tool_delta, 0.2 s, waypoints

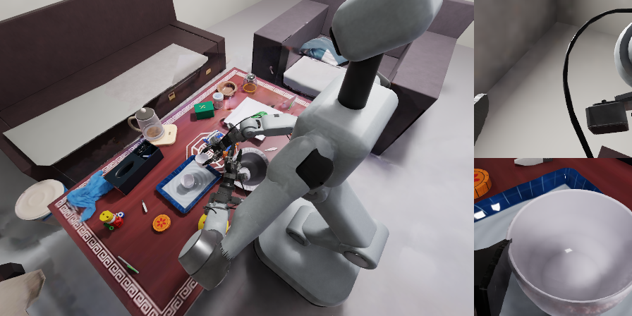R -184 890 592, -82 43 -38, -38 9 92, 69. L 1 724 551, 24 -42 88, 34 88 33, 88. Camera 1035, 0 83 56, 100 0 0

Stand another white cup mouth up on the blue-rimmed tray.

R486502526497495495488 L500500500500500500501
